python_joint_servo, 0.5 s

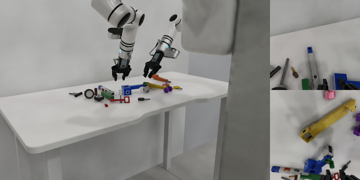R joints 52 94 -139 -40 123 58 84, 366 -41 90, -4 66 -75, -100 -6 1, 25. L joints -32 -106 130 91 -18 -61 -42, 419 92 87, 53 -20 -83, -34 -94 1, 32. Camera -465 763 318, 73 -63 -26, -65 -76 0
right.servo_j([0.904, 1.645, -2.434, -0.703, 2.147, 1.006, 1.461])
right.gripper.move(0.025)
left.servo_j([-0.564, -1.848, 2.268, 1.595, -0.314, -1.073, -0.734])
left.gripper.move(0.032)

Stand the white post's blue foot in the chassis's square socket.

right.servo_j([0.903, 1.646, -2.433, -0.702, 2.149, 1.013, 1.458])
left.servo_j([-0.507, -1.977, 2.210, 1.362, -0.055, -0.863, -0.809])
